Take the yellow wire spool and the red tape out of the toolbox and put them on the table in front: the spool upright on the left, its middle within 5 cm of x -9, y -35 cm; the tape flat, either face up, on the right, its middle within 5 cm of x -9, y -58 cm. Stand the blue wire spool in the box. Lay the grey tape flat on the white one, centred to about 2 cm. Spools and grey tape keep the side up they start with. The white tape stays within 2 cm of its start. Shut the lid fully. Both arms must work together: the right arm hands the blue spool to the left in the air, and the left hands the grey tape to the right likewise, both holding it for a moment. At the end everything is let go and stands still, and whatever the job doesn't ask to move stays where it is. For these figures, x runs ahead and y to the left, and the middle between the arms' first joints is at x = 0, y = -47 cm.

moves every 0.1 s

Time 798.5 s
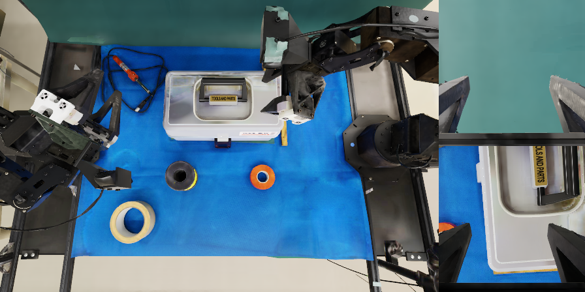C578 R521606300451587502506501600062 L453587300546503589500600496062

R499498501
R499498501
hold
hold
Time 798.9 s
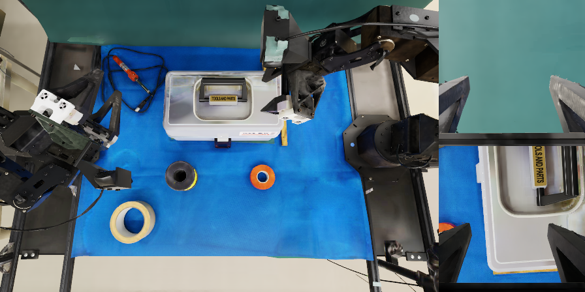C578 R521605301451587502506501600062 L453587300546503589500600496062

hold
hold
hold
hold
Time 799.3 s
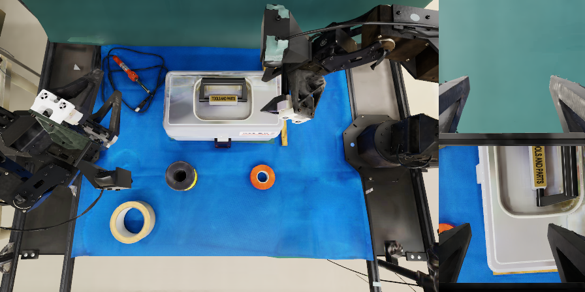C578 R521605301451587502506501600062 L453587300546503589500600496062

hold
hold
hold
hold
